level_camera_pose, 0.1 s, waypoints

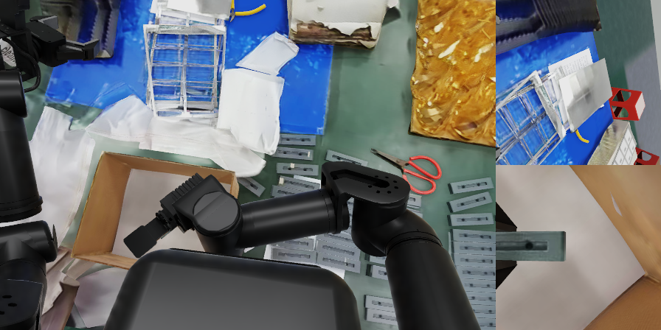R -163 791 53, -25 97 -6, -64 -12 75, 28. L -369 646 451, 41 59 70, 86 0 -50, 107. Camera 876, 0 98 22, 100 0 0
R459698263475597494436488575028 L408661363541559570586500450107

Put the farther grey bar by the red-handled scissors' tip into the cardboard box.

R459703262476597494436489576014
